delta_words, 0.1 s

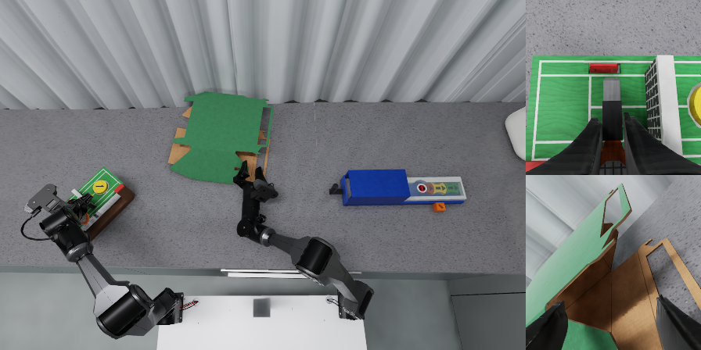R -35 992 436, -1 14 99, 71 70 -9, 61. L -565 906 258, -42 83 36, 62 -2 78, 14. Camera 1056, 0 92 38, 100 0 0

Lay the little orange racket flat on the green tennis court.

R right 12 up 21 tipaway 3 cw 3 tipleft 1 open 1 L left 3 down 12 near 4 tipnear 3 close 14
